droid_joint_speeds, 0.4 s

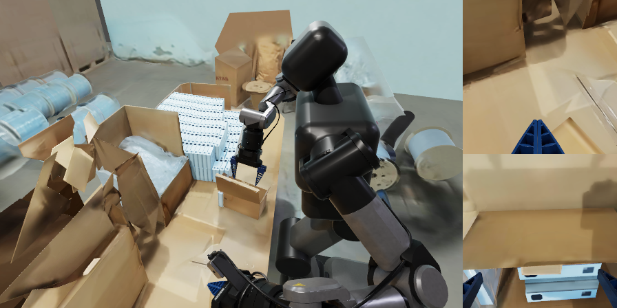R joints -40 -73 58 -131 117 -62 -96, 255 -140 121, 7 30 -95, -96 26 1, 101. L joints 37 30 49 -124 -81 -69 -36, 244 403 239, 75 -34 -57, -40 -92 1, 0. Camera 122 712 909, 18 -78 -60, -97 -22 0

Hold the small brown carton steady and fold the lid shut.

[-0.01, -0.04, -0.02, 0.05, -0.07, 0.03, -0.08, 0.00, 0.05, 0.05, -0.03, 0.00, 0.04, 0.08, 0.01, 1.00]
